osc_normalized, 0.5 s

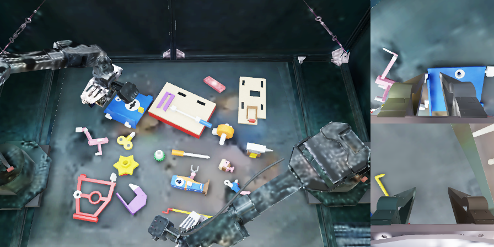R -222 -54 48, 1 0 -100, -87 49 -1, 55. L 220 219 63, -12 8 -99, 87 -47 -14, 23. Camera -313 -21 961, 45 -1 -89, -1 -100 1

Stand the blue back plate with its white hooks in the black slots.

[0.000, 0.000, 0.000, 0.000, 0.000, 0.000, -1.00, -0.115, -0.147, 0.037, 0.007, 0.000, 0.027, 0.13]
